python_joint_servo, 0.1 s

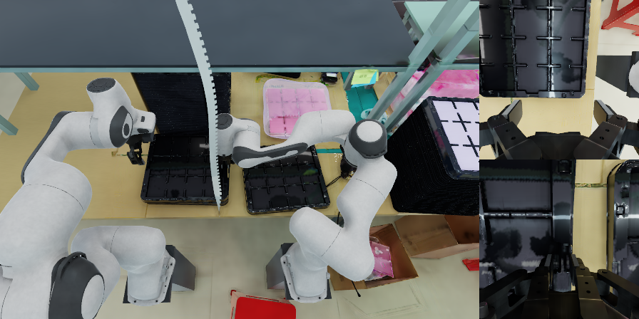R joints 139 -74 -97 -129 -82 106 41, 403 14 85, 1 1 -100, 0 -100 -1, 20. L joints -1 -40 1 -152 -1 112 44, 332 299 320, -1 -2 -100, -100 -1 1, 85. Camera -156 -26 1135, 49 -2 -87, -2 -100 1
right.servo_j([2.427, -1.290, -1.695, -2.250, -1.440, 1.847, 0.723])
right.gripper.move(0.020)
left.servo_j([-0.015, -0.698, 0.014, -2.661, -0.017, 1.952, 0.772])
left.gripper.move(0.085)

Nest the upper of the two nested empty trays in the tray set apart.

right.servo_j([2.452, -1.294, -1.727, -2.228, -1.448, 1.849, 0.746])
right.gripper.move(0.000)
